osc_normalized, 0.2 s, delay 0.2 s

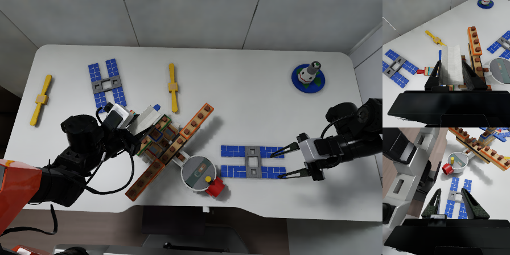R 276 -185 154, -24 77 -59, 96 28 -3, 45. L 368 169 132, 70 -50 -50, -59 -81 -1, 43. Camera 178 23 690, 32 2 -95, 8 -100 0

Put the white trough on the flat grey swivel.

[0.000, 0.000, 0.000, 0.000, 0.000, 0.000, 0.06, -0.009, -0.016, -0.007, -0.003, 0.001, -0.001, 1.00]
